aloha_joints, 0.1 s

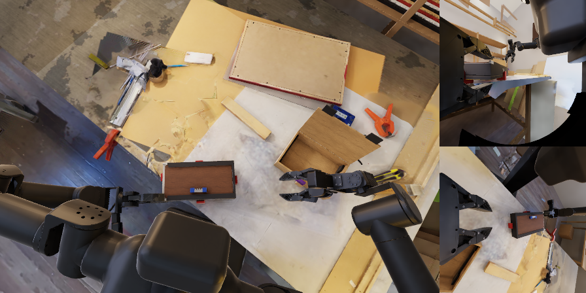R joints 62 -96 -59 -119 -40 8 73, 337 -211 149, -19 59 -78, 95 31 0, 47. L joints -31 92 -105 -121 -65 2 58, 155 170 40, 39 -92 -1, -1 1 -100, 73. Camera 158 -38 957, 27 9 -96, 36 -93 1
[-0.538, 1.607, -1.830, -2.115, -1.137, 0.027, 1.018, 0.68, 1.079, -1.672, -1.027, -2.078, -0.695, 0.138, 1.276, 0.44]

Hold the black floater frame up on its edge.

[-0.542, 1.590, -1.821, -2.132, -1.127, 0.037, 0.989, 0.68, 1.079, -1.672, -1.027, -2.078, -0.695, 0.138, 1.276, 0.43]
